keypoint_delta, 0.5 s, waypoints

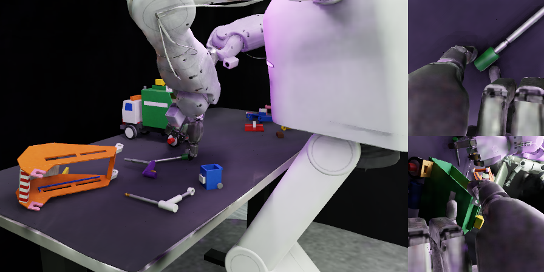R -12 155 1255, 3 54 -84, 76 -56 -33, 26, tips -39 -77 199, -35 -110 197, -18 -75 99, 1 -78 91, 19 -87 80. L -45 325 1001, -21 98 -7, -31 0 95, 29, tips -44 77 197, -42 113 197, -17 75 101, 3 76 93, 21 82 84. Camera 338, 0 26 97, 100 0 0

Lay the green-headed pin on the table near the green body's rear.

R500500500497503501504498498t500499500i500500500 L499503499501499496499499505i500500500
